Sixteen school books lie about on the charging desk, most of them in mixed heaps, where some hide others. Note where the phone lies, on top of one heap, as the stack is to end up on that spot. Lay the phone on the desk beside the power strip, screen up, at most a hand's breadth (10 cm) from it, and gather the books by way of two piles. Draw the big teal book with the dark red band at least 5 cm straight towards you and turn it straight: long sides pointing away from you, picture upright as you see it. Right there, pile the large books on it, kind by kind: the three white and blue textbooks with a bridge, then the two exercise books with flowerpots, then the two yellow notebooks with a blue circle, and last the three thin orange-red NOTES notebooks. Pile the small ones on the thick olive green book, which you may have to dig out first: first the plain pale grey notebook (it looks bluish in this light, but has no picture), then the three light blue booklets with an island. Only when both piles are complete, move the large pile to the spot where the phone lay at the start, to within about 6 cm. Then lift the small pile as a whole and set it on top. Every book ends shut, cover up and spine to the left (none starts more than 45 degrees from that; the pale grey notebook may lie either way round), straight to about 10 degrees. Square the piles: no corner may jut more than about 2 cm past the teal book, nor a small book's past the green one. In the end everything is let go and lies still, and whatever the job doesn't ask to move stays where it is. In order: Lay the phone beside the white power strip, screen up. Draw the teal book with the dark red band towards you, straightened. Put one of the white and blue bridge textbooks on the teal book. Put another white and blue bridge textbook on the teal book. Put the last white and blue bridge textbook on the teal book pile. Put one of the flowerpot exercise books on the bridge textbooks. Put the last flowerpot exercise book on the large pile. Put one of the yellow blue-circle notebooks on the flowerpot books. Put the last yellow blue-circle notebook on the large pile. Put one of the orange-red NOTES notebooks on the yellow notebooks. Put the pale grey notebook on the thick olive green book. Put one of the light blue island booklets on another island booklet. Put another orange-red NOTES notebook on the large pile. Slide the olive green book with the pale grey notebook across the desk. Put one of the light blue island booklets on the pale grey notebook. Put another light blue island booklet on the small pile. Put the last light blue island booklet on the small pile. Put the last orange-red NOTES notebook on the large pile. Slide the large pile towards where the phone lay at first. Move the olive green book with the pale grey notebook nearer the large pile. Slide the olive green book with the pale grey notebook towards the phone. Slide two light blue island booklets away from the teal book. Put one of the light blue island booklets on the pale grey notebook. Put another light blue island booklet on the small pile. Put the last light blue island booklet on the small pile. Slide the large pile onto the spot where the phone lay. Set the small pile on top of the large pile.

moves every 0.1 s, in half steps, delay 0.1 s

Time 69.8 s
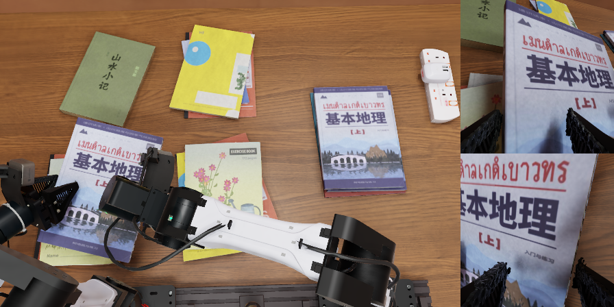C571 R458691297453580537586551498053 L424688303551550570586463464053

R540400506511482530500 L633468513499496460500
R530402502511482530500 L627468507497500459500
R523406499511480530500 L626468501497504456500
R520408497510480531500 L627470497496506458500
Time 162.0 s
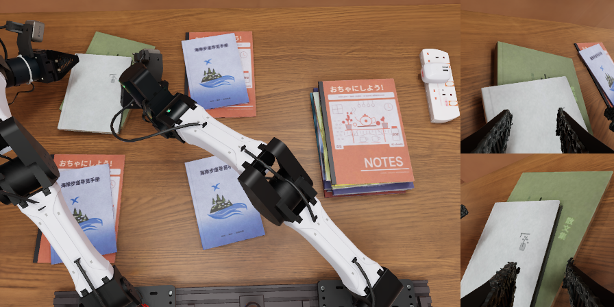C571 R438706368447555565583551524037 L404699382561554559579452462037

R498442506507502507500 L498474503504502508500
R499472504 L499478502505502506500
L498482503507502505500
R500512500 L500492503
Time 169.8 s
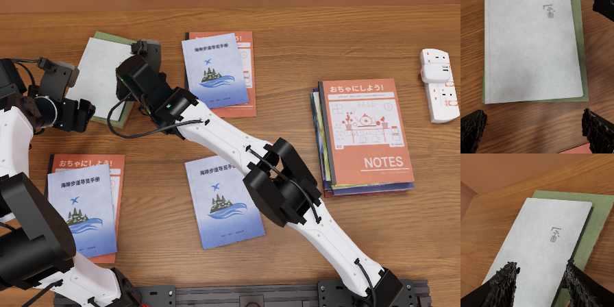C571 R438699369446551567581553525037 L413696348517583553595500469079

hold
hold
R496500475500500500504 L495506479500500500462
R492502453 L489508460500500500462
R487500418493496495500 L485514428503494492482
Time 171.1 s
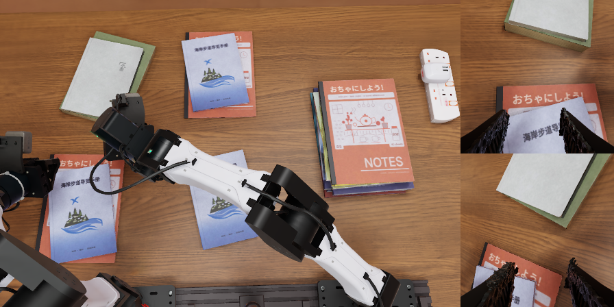C571 R434703326447574541585545528040 L400699311520571567597478494042

R471502354473480490500 L497518397522490472500
R471500364476482493500 L497516407522494479500
R470492376481486496500 L499520418519498484500
R470482403489492502500 L502520438515504493500
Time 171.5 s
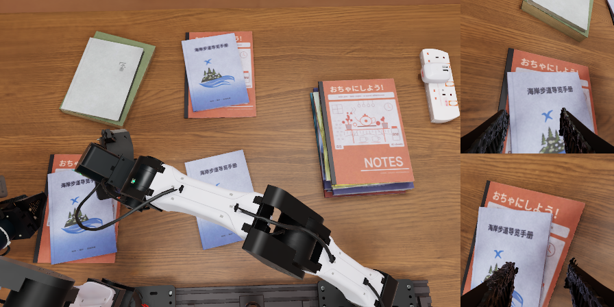C571 R432707303452584525586540531040 L397700293523562575593462503042

R471474426495498507500 L498516454513508502500
R478472458499500509500 L496510478510510507500
R488478479501502506500 L497508493507510507500
R496488492 L503508502505508503500
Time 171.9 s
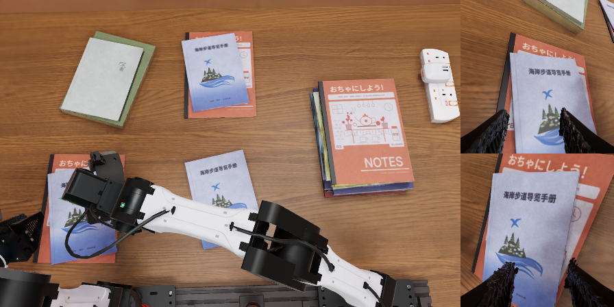C571 R429705295449583521584543532040 L396701287523560577593464500042

R496496495 L506508502
R497496493 L506510502
R496496495 L506510502
R496496495 L504506501
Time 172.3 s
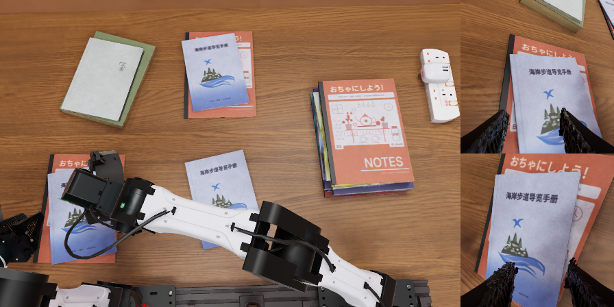C571 R429705294449583522585543531040 L396702287524559577593464498042

R496496495 L503504502
R497496498
R500496500
R499496502
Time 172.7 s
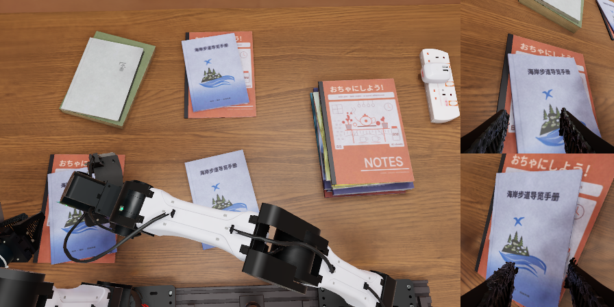C571 R429705294449583523585543531040 L396702287525558577593463498042

hold
hold
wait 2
R498522506 L509522494
R496544512 L514542488
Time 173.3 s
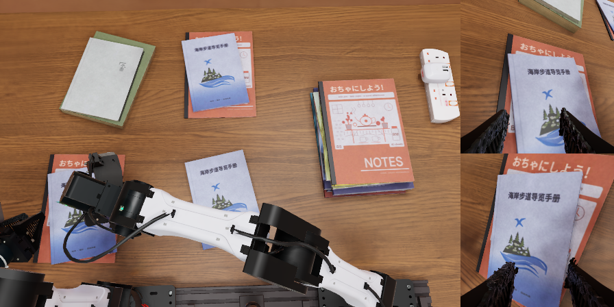C571 R428704294448582523584544532040 L396702287525558577593464498042

R500568514498502499500 L520562485
R506590512497502493500 L522568483
R510596507495502489500 L518558488
R513602506495502487500 L514548490
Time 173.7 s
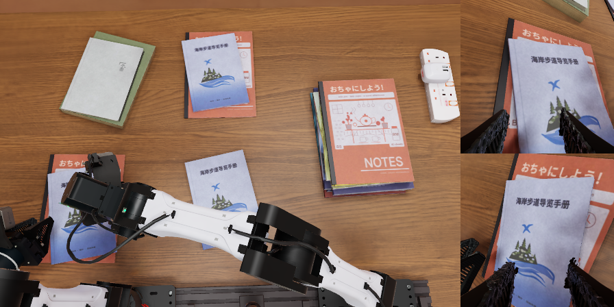C571 R426706295444579524581548532040 L398712286525558578593463498042

R515598506495502487500 L510534493
R517588504495502487500 L510524493
R515580506495502487500 L509520494
R515576506496502488500 L507520493
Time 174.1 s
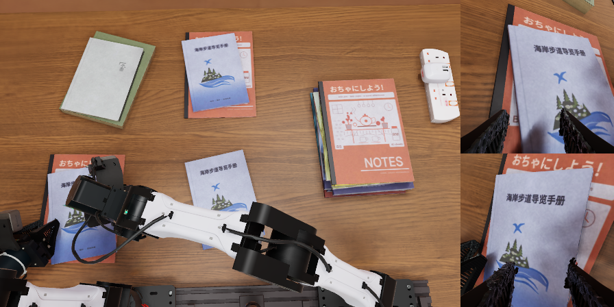C571 R426711295444580524582547532040 L398716286525558578593463497042

R515574506496502488500 L509516494
R517570507495502487500 L509510494
R515568506495502487500 L507506493
R515566506496502488500 L509506494
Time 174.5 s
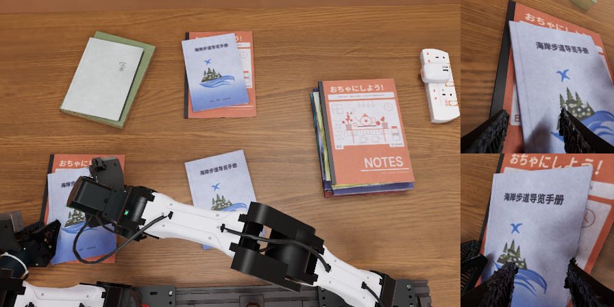C571 R426712295445580524582547532040 L398717286525558578593463497042

R515564506495502489500 L507506493
R515562506495502489500 L509506494
R515554506495500489500 L506506495
R511534505497500493500 L502504497
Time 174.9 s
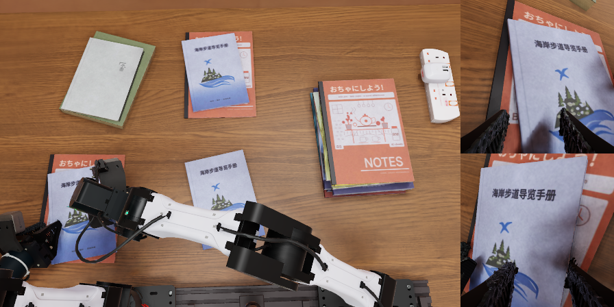C571 R427719295448582523584545531040 L399718285526557578592462497042

R503512502 L500502497
hold
hold
R498498496
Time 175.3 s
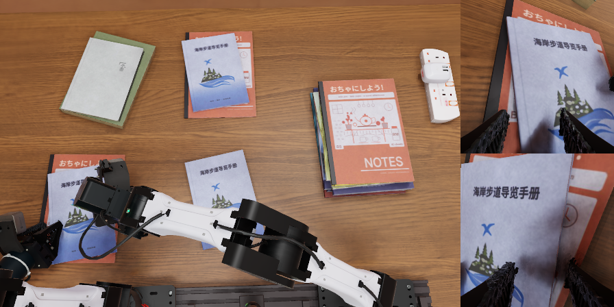C571 R428720296449583523585544530040 L399718285526558577593462498042

R498498496
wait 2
R490498483 L508500513499502502500
R479498468 L515500523
R474492464498498503500 L524500522500502497500
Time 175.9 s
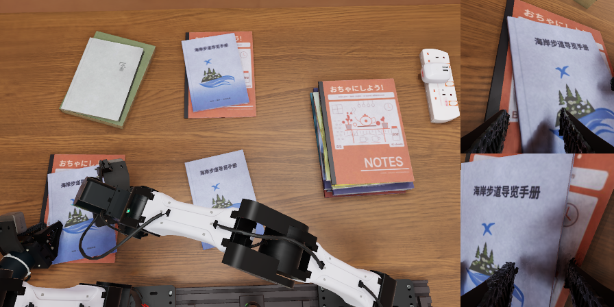C571 R428720295449583523585544530040 L399718286524558578594465497042

R467484460495494507500 L530500516498502489500
R473484469495496507500 L526500508496502488500
R475482480497498508500 L524502507496502488500
R470474474495496511500 L529502508496502488500
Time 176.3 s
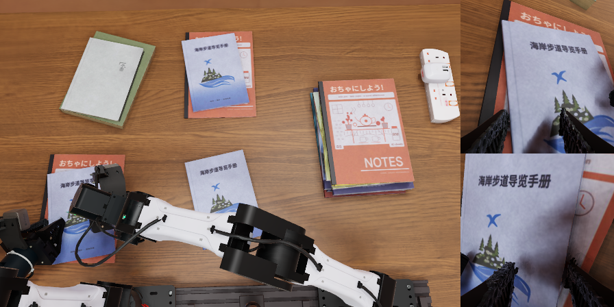C571 R426720293449583522584544531040 L400718287524557578593464497042

R461466468492492514500 L536502508497502483500
R461450468494492515500 L533494509498502486500
R459432468495492518500 L530484509498504489500
R457406467495492521500 L527468510498504489500
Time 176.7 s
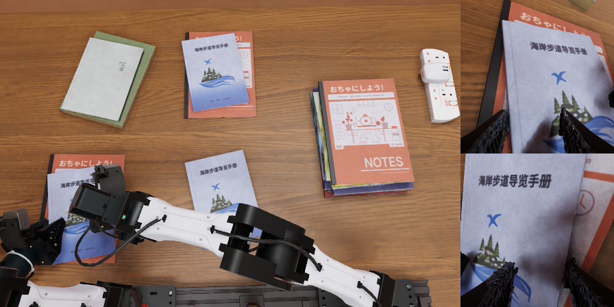C571 R427720293449583522585543531041 L401718287525558578593464498042

R454380468495492524500 L524454512501504491500
R453356467496492529500 L524438515504502491500
R450334467497490532500 L525428517506502492500
R473324469499490533500 L547424521506500492500
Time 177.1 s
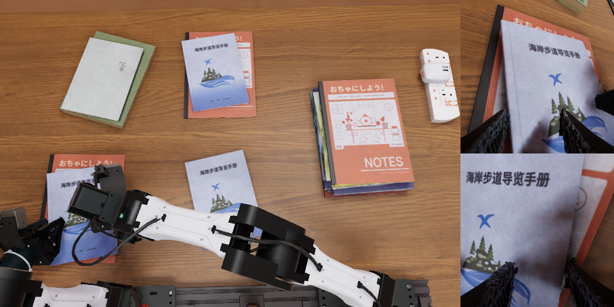C571 R428718292453586521586540530041 L403711286526558577592462498042

R492314473499490536500 L564424523506498492500
R522336476502490536500 L598444525508496486500
R540370482502488531500 L620470524506494477500
R543404481502488528500 L629488522505496472500
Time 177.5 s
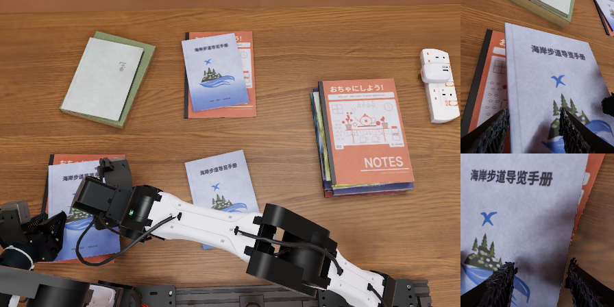C571 R439706294450583523585543529041 L413702288521559578595469499042

R539418476500486527500 L624490522506496470500
R530420472500484527500 L618488520508496469500
R522418469500482527500 L614486519507496466500
R513418468500480527500 L606486516505498465500
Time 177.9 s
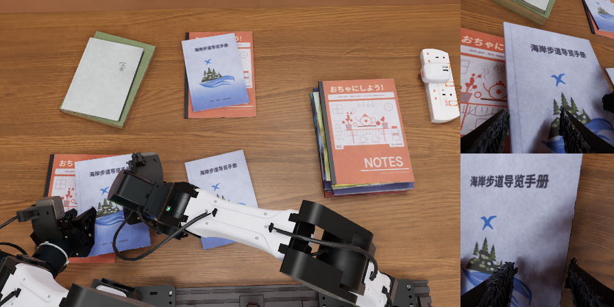C571 R452707296451583526586542529041 L427702290519558579595469500042

R508420464499480529500 L604488515505500462500
R501420464499480529500 L600488512505502462500
R499422463498478530500 L600488507504504463500
R492420463498478530500 L597488505501506464500
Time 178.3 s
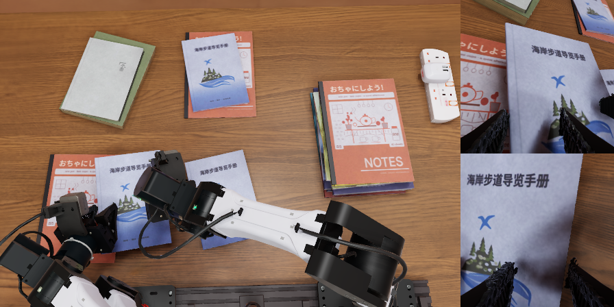C571 R462707297451583527586541529041 L437701292518558580595470500042

R489420463498478530500 L598490503501508464500
R485420462498478530500 L593494500498508462500
R480420462499476533500 L591496496495508462500
R476418461499476533500 L588498493494510464500
